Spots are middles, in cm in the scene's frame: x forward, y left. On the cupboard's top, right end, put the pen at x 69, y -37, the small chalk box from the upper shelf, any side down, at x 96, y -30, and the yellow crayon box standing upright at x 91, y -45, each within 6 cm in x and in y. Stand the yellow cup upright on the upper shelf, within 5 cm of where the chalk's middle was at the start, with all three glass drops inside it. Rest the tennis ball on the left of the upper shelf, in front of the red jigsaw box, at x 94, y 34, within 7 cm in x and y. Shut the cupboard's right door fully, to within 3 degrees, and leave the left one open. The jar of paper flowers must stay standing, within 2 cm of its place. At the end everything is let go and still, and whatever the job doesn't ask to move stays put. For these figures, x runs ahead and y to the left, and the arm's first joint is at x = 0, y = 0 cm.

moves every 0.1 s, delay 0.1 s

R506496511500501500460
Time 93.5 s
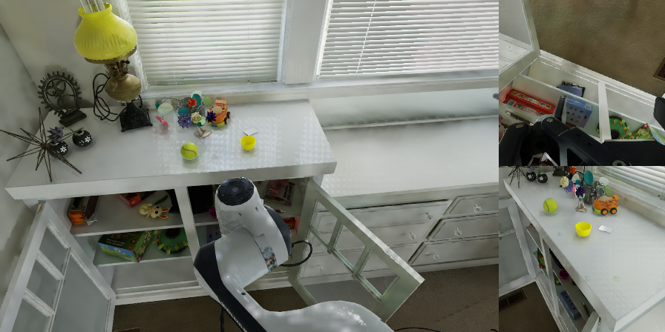C546 R497697351503599514412509453087e555618238

R512491522500501501460
R519486534501501501460
R523482544501501501464
R525481549501501500474
R519485539501500500484
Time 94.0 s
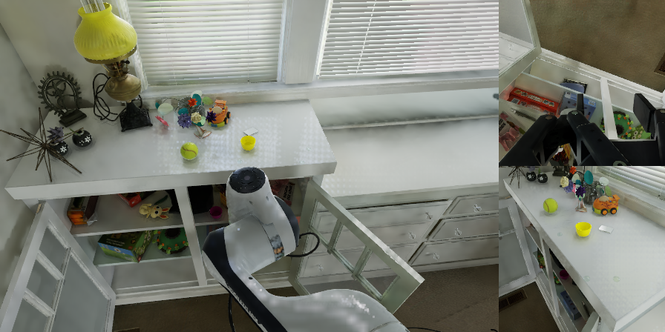C546 R502694358501599515411507456048e554617241

R518485540501500499495
R519484541
R522481546502500499500
R519485538
R520485540
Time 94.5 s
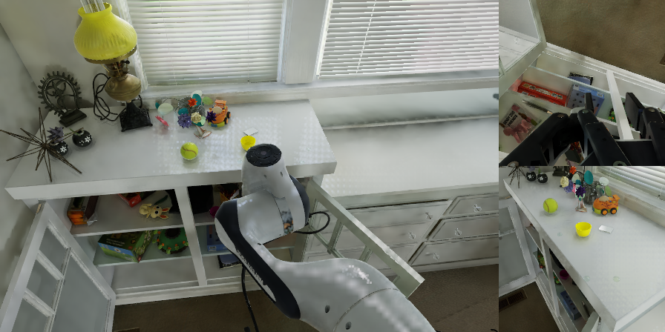C546 R509689370500599515410506458037e551614248

R521484542501500499500
R524482546502500500500
R520485538
R521486540
R521486542501500499500
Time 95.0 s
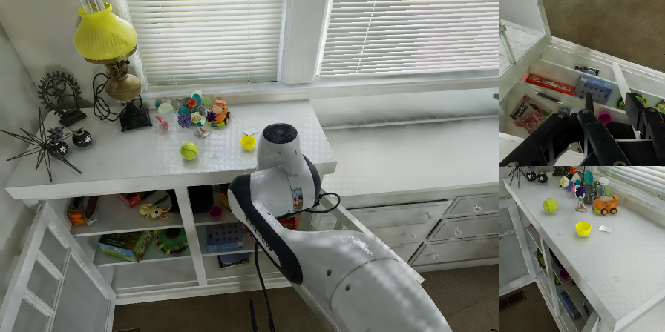C546 R515685382498599516409505459037e549612256

R524484547
R520487539
R521489540500500499500
R521489541500500500500
R524488545
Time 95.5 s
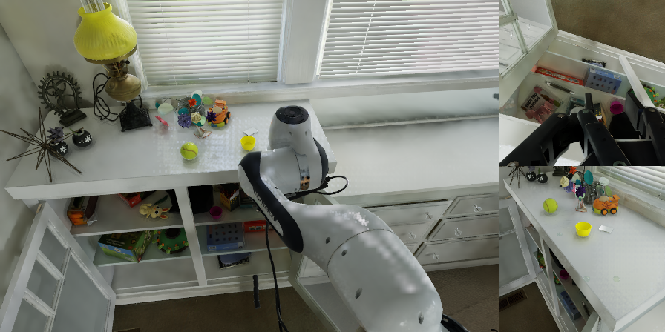C546 R522682395498598518408505461037e547611265

R519490537
R518491538500500501500
R518492540
R520491544500500502500
R516492536
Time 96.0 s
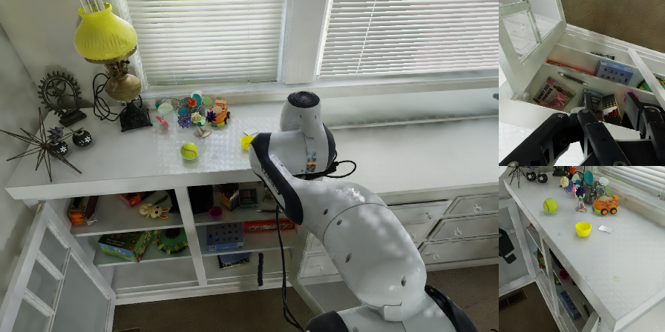C546 R530680408499598519407506462037e545611275

R517494538
R518495540499500502500
R521495545
R517495536
R517497537499500502500
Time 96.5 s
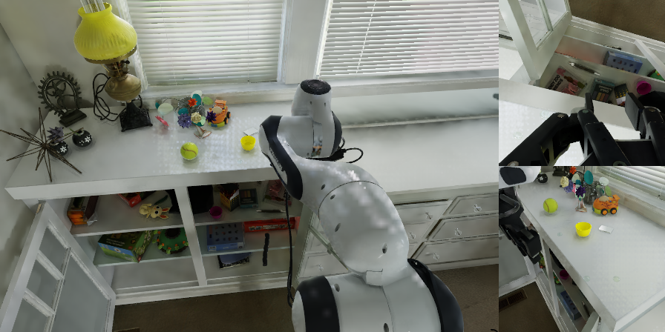C546 R537679421498598520407505464037e543612287

R518498539
R520498542
R523499546499500502500
R524500548
R521500544
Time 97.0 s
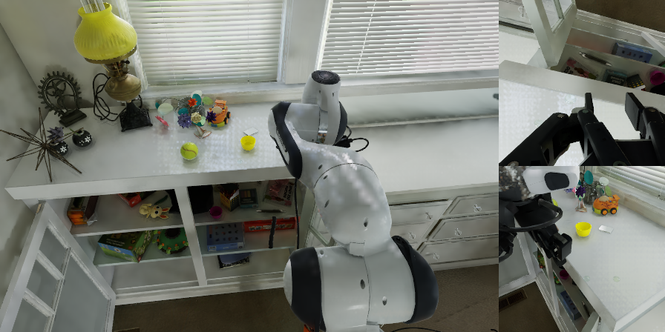C546 R544680434497598521406504466037e542616300

R520501544
R520501546499499501500
R516499537
R517499537500499502500
R516498535
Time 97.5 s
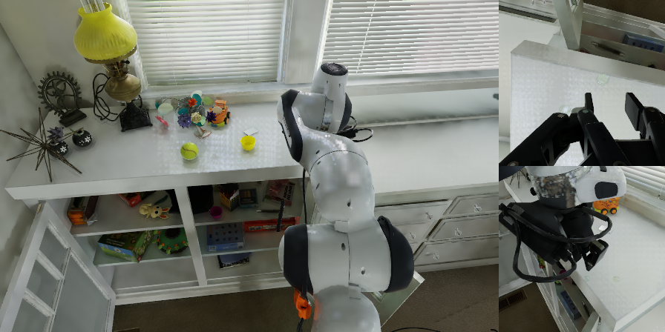C546 R552682447496598521406503467037e541623314

R514497530
R513497528
R510497526
R509497523500499501500
R507497520
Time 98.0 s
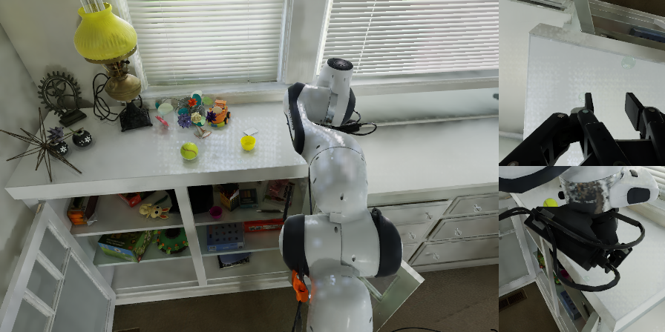C546 R557683456496598521405503468037e543630324

R506497517
R505496514
R505496513
R504496512
R504496511
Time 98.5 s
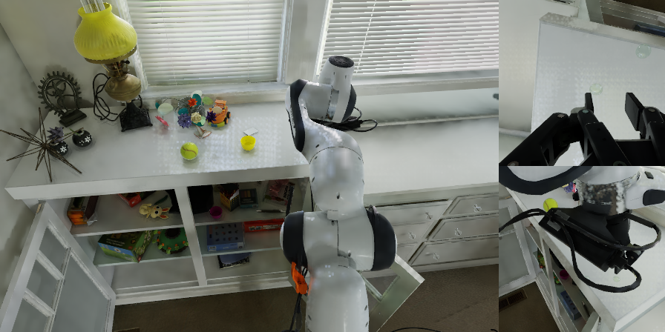C546 R559684461496598521405503469037e544635329

R504497511
R502496508
R501496506
R500496504
R499495503
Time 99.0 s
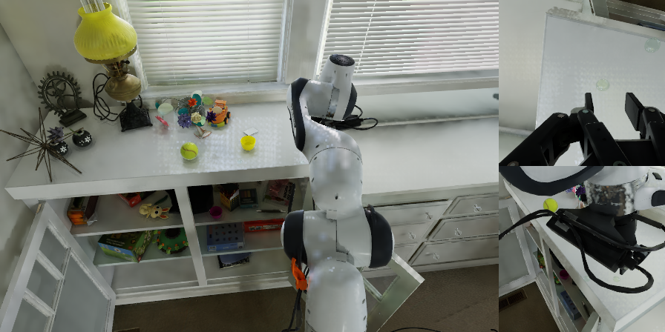C546 R560684463496598521405503469037e545639332

R499495502
R500496502
R500498502
R500499501
hold
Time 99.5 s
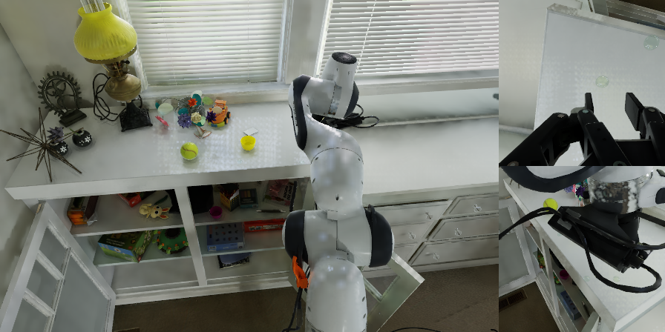C546 R560683464494598521406502467037e546640333

hold
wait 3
R499511501499501501500
R498521504498501501500
R498530506
R498532507497501500500
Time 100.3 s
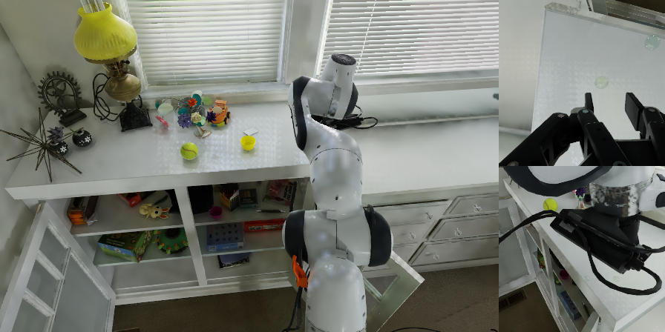C546 R560685464494598520406501467037e546642334

R498528508
R499521508
R500515507
R501508506
R501507505
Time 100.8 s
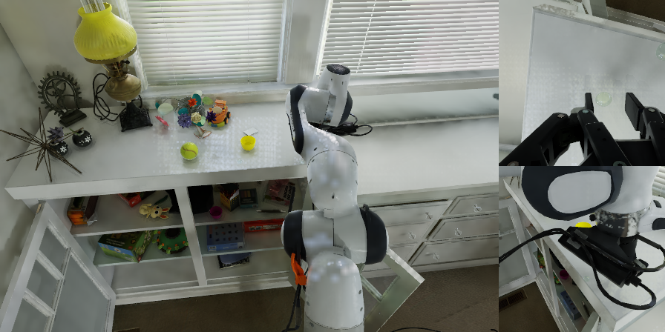C546 R559695465494598516406499466037e546645337

R501508503
R501509503
R500511502
R500512501
R500510500
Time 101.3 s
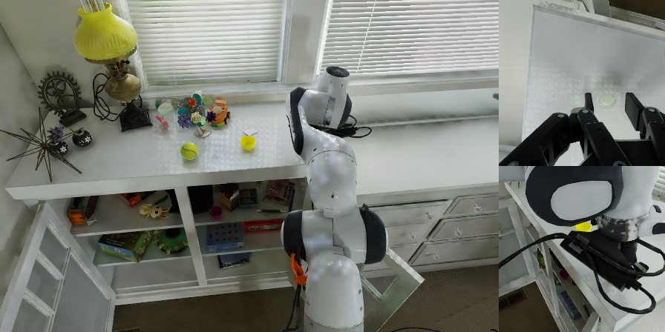C546 R559697466494598517406500467037e546645337

R500507500
R499504499
hold
hold
hold
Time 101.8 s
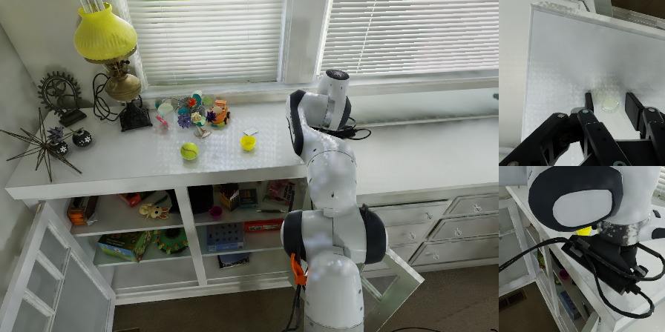C546 R560699467494598517406500467037e546645337

R499501497
R499502495
R499502494
R500503495
R501503497
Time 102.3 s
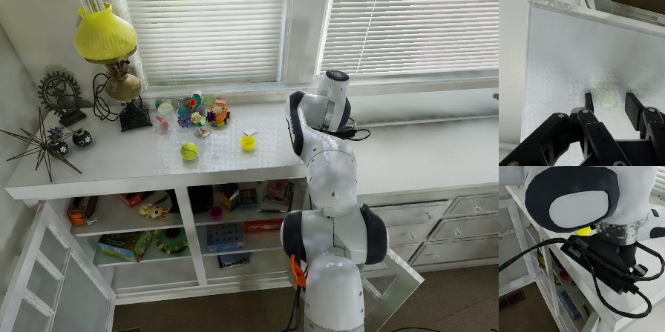C546 R559699467493598519405500467037e545643336

R502502499
R502501500
R502501501
R502504501498500499500
R502507501
R503509501497500499500
R503509501497500499500
R502509501497500499500
R502509501497500499500
R503509501497500499500
R503509501497500499500
R502509501497500499500
R502509501497500499500
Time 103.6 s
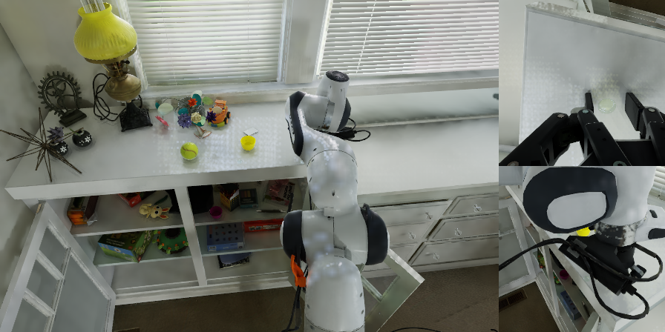C546 R559699466493598518405500467037e545643335

R502509501
R503509501
R502509501
R502509501
R503509501
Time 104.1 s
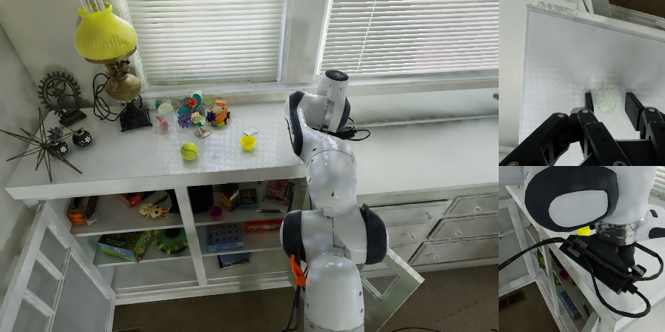C546 R559699466494598517406500467037e545644336

R503509501
R502506502
R502504503
R501503503
R501501504
R501501504
R501501504
R501503504
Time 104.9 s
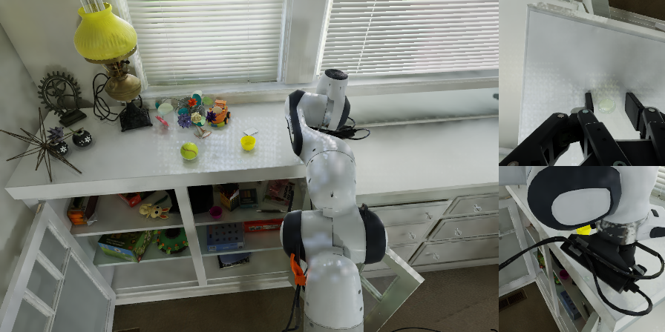C546 R559699466494599516406500467037e545645337

R501504504
R501504504
R501504504
R501504504500501500463
R501504504500501500463
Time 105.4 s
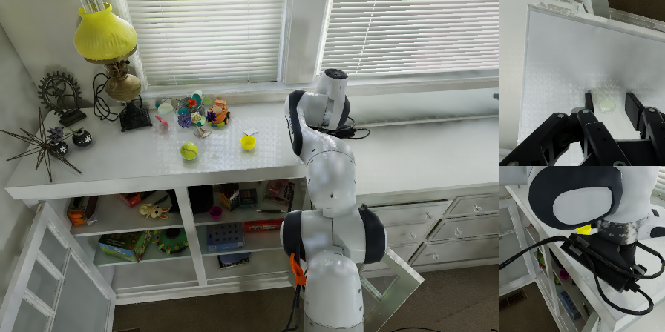C546 R559699466494599516406500467036e545646338

R500504504500501500465
R498502502500501500476
R500500500500500500482
R500500500500500500482
R500500500500500500482
hold
R500492500
R500484500
R500476500501500500490
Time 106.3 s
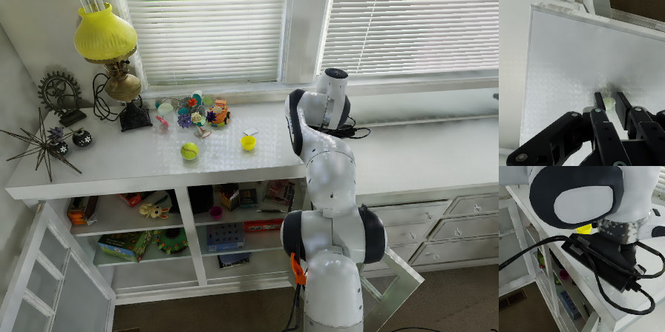C546 R559699466494599515406500467018e546646338

R501468501e503500500
R501467501503500500490
R501469501503501500490e503498499
R500476502503501500490
R500482501
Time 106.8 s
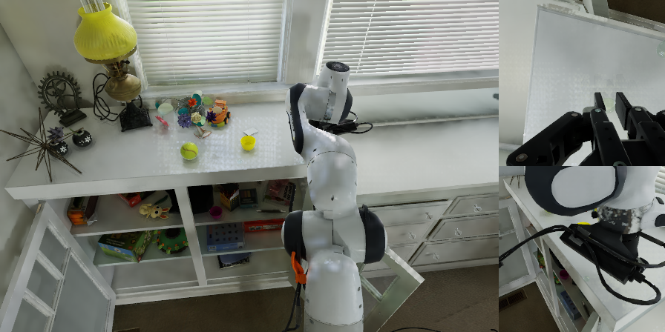C546 R559693466494599515406500466018e546647339

R500486501
R500487501
R500487501
R500487501
R500488500
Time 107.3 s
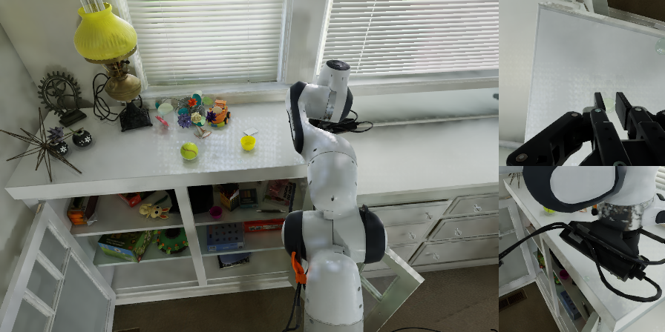C546 R559692466495599516406500466018e547647339

R500491499
R500495498
R499497498
R499499498
R499499498
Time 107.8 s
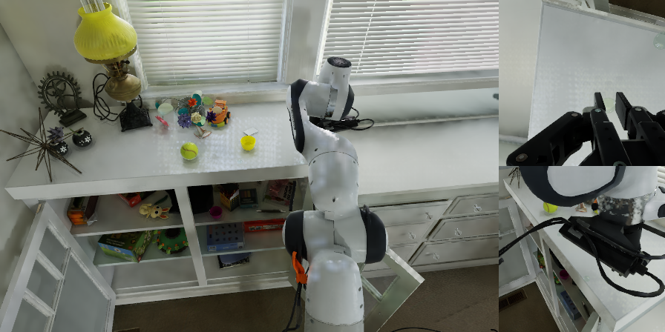C546 R560689467495598517406501467018e547648339

R500499498
R500499498
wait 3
R500502499
R500502499
R500502499
hold
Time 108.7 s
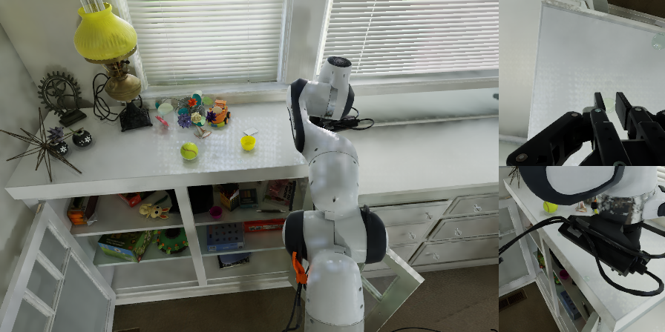C546 R559689466495598517406501467018e547647339

hold
hold
hold
R489494502502500500490
R479490503503501500490
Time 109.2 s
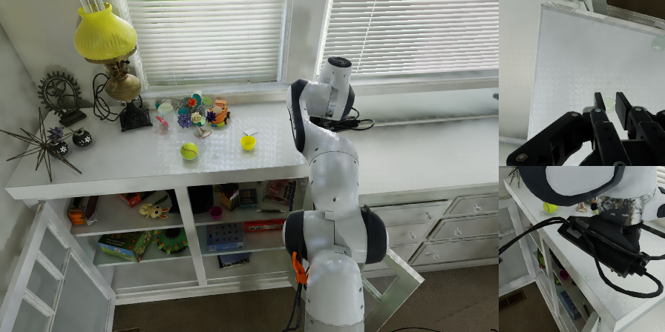C546 R559689466494598517406500467018e547647338

R466485505504502501490
R458483506505503501490
R458484507506503500490
R458488507506504500490
R457493507505504500490
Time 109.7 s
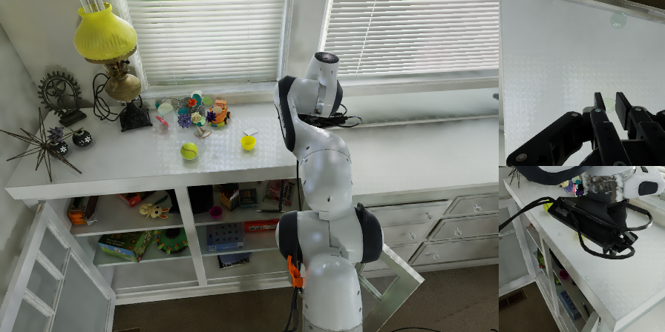C546 R546684467493597521405500469018e542643336

R459496506505504501490
R458498507505504501490
R457499507505504501490
R459500507504504500490
R458500507504504500490
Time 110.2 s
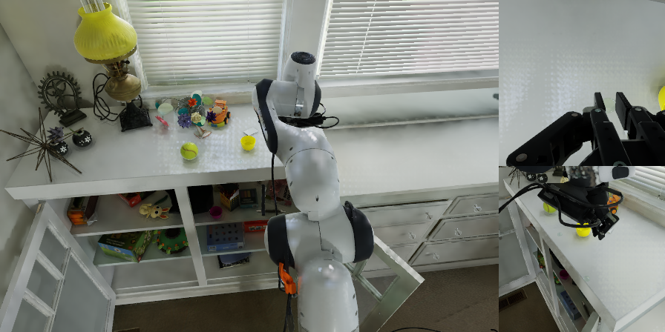C546 R529682469492596526404500472018e536640333

R457500508505505500490
R458500509505505501490
R460500509505504501490
R465499508505504501490
R470499509504504500490
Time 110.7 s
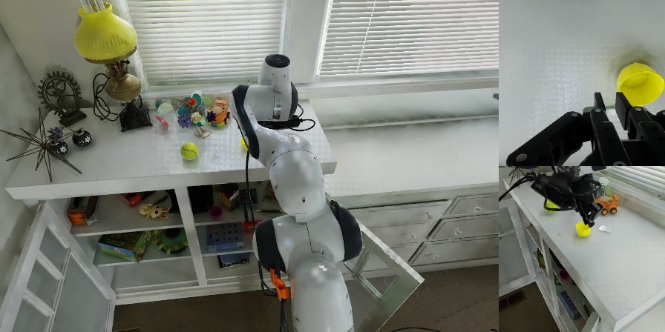C546 R512682470492595530403500476018e530640332

R477500508504503500490
R482504509503503500490
R487507510503502500490
R490510510503502500490
R492511510503502499490
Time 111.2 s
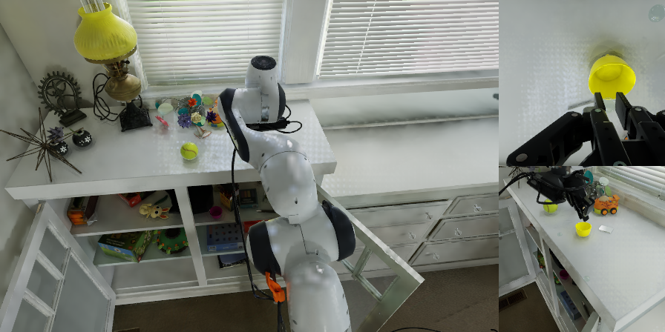C546 R503682470492594532402499478018e527640331

R493510510503502499490
R495510509503501499490
R498510509
R500511508
R501508507
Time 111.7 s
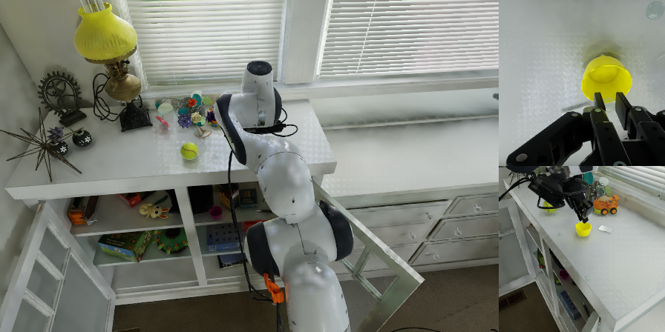C546 R501685471492594534402499479018e526640331

R500505506
R500502506
R500500506
R500500506
R500500506
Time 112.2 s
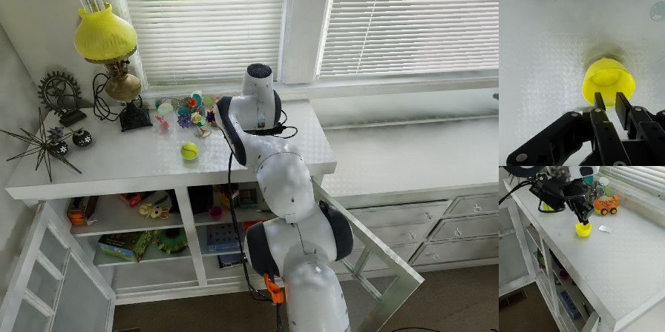C546 R501687471492594534402499479018e526640331

R500501505
R501501504
R501501503
R501501502
R501501502
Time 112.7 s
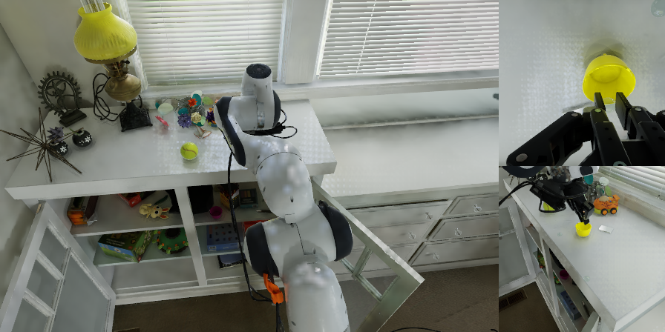C546 R501687472493593535402500479018e526640331

R500502502
R500501502
hold
hold
hold
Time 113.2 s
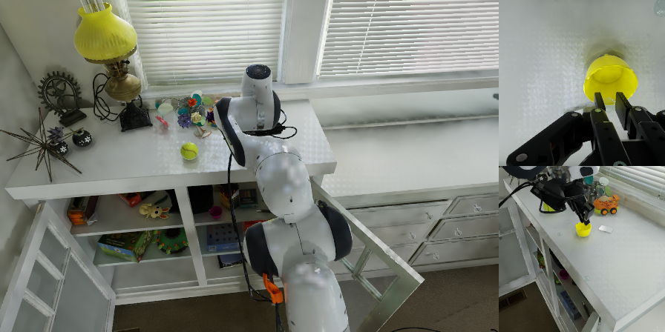C546 R501687472493593535402500480018e525640331

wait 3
R498503499499500500490
R497507497498500500490
R497511497
R497512497
R498513497
R499512497
R500509497
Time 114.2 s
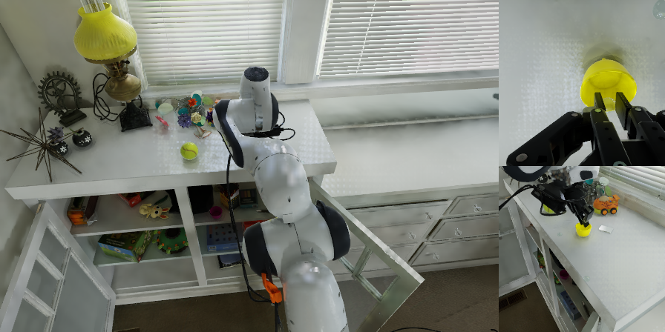C546 R500690472493594534402501480018e525641332

R501507496
R501504496499500501514
R501503495499500501508
R501503495499500501508
R501503495
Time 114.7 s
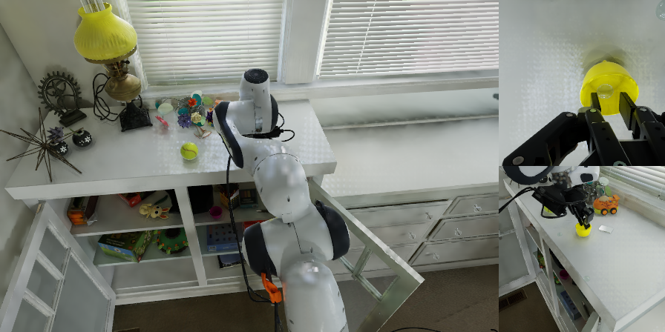C546 R500692473493594534402501480025e525642332

R501502496
R500500496
R500499496
R500498496
R499498497
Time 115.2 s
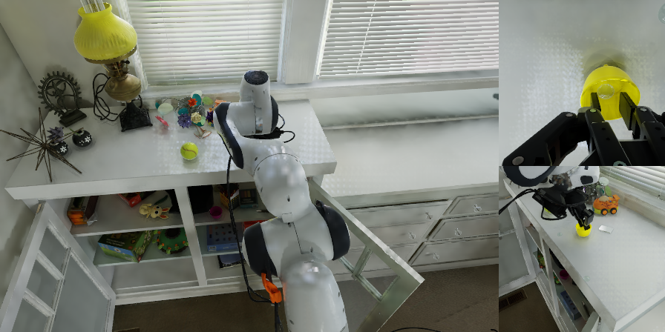C546 R500693472494594534402500480026e525641332

R499498497
R498488498
R498478499
R509473494498500500512
R521471488496501500512
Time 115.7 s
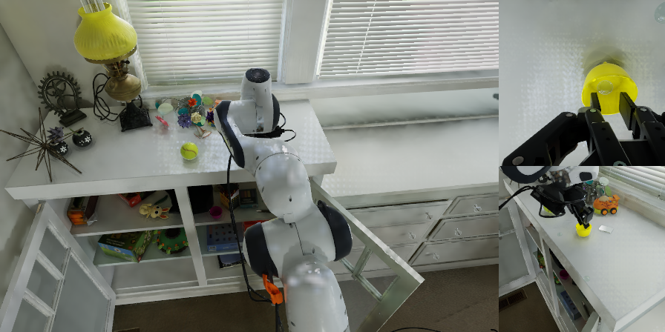C546 R501689471493594534402500480027e526640331

R527476487495501499509
R536484485494501499500
R540492483494501499500
R543499481493500498500
R544502477493500498500
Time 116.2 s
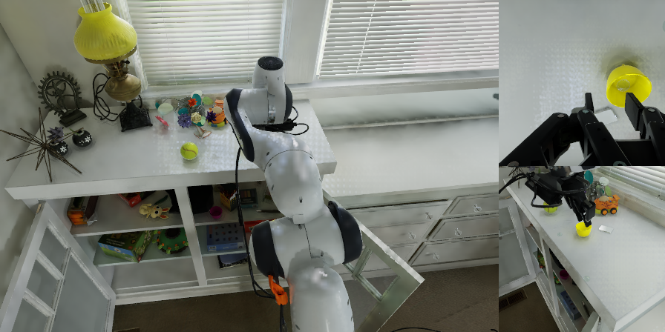C546 R512681467495595531401499484037e529636328

R544502474493500499500
R544501473493499499500
R545500472492499499500
R545500472492499499500
R544500473492499499500
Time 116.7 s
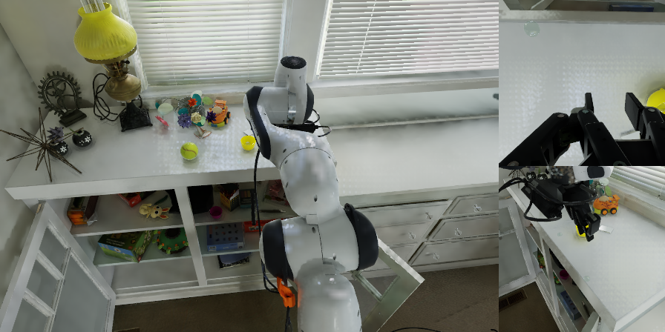C546 R529682459497597524401500487037e534631324

R543500473493499499500
R540500475493499499500
R536500478494499499500
R526499483495499499500
R519505487496498499500
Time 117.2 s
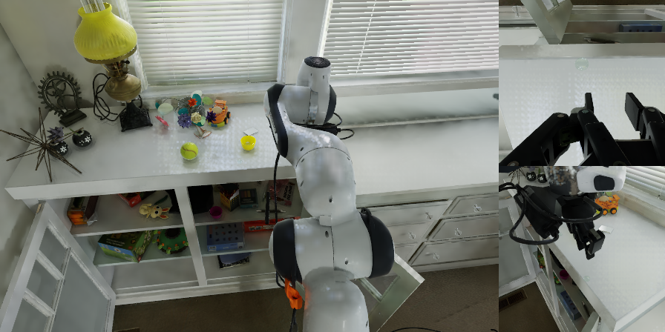C546 R544682451498598518400500490037e538628320

R514509490496498499500
R512512491497498499500
R512511493497498499500
R510507496498498499500
R508506499
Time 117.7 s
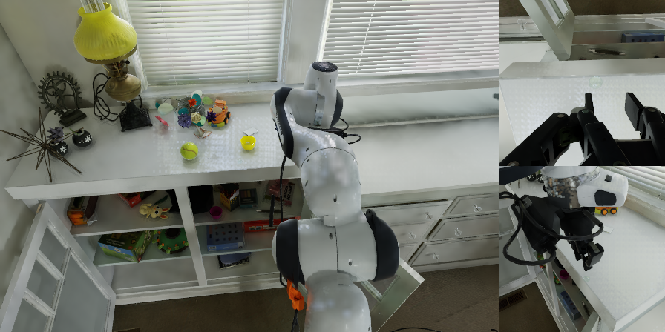C546 R549686448498599514400499491037e539627319

R506506501500497499500
R505507502501497499500
R504507502501497499500
R504505502501497499500
R503502502501497499500
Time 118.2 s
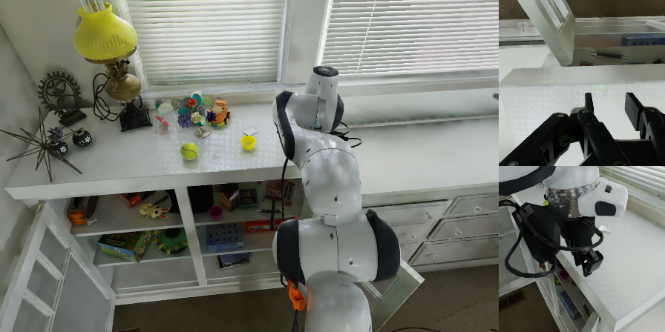C546 R550689447498599513400499491037e539626319

R502499503501497499500
R502498503501497499500
R502497504501497499500
R502497504
R501498503
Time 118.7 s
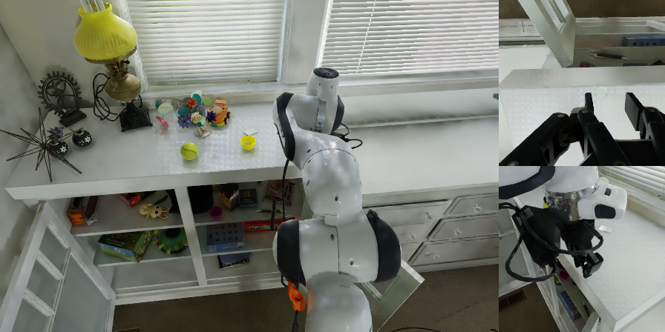C546 R550690447498599513400499490037e539626318

R501498503
R501499503
R501499502
R501499502
R501499502
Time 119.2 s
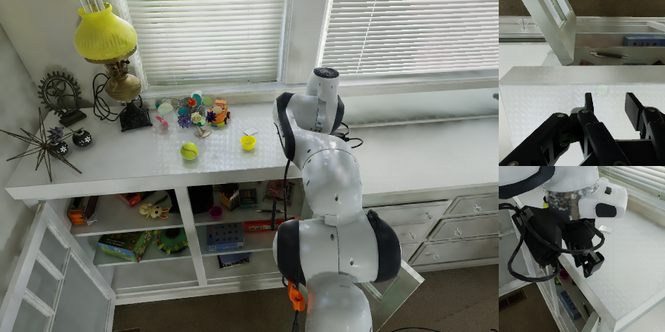C546 R550689447498599514401499489037e539626318

R501499502
R501500502
hold
R501501501
R501501501
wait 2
R501510502
R500516504
R500520505
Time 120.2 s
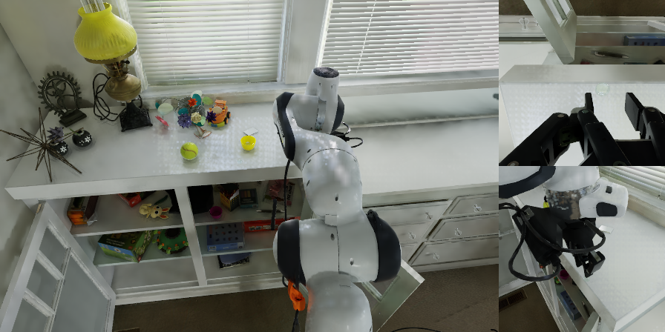C546 R550690447498599514401500488037e539626319

R500517504
R499515503
R499513501
R499512500
R499512499
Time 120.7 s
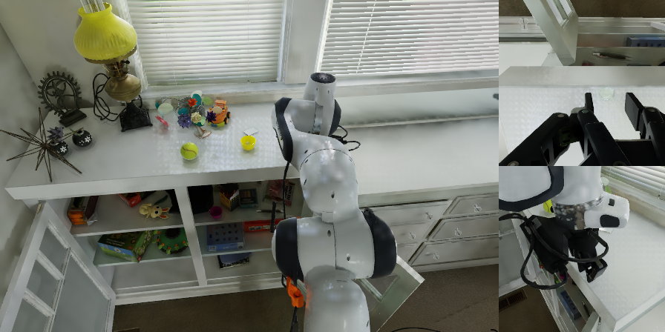C546 R550695449499599513401501488037e539628321

R499512498
R499512498
R499511497
R498509497
R498506497
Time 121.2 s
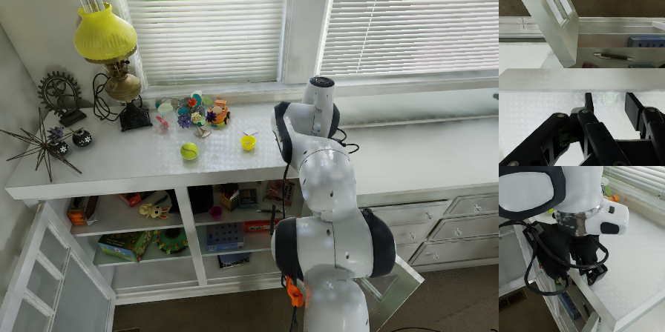C546 R551698450499599513401501489037e539628321

R498504497
R498503497
R499503497501500501463
R499503497501500501463
R498502497500500501466
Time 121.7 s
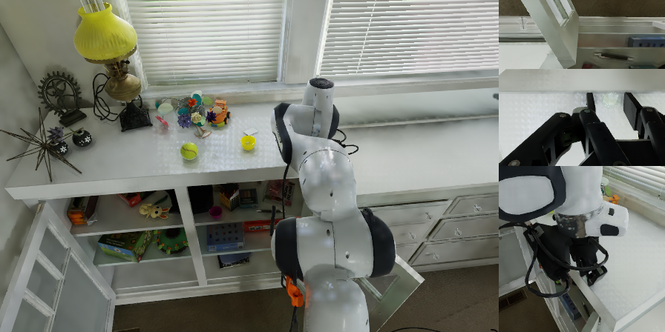C546 R551699450499599513401501489029e539628321

R499503496500500501477
R499503495500500501482
R499503495500500501482
R499503495499500501482
R498503496
